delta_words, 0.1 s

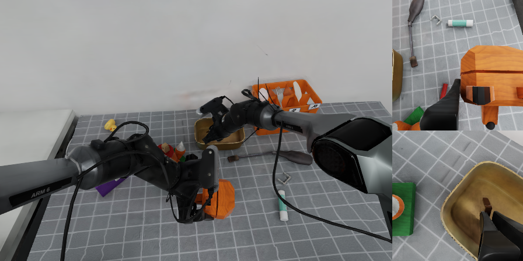R 37 573 480, -34 86 39, 75 0 66, 7. L 11 478 215, 56 83 2, -9 8 -99, 82. Camera 616, -3 75 66, 100 3 0

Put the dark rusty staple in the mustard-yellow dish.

R right 1 up 5 away 3 tipaway 1 tipleft 1 close 7 L left 1 down 2 tipaway 0 close 41
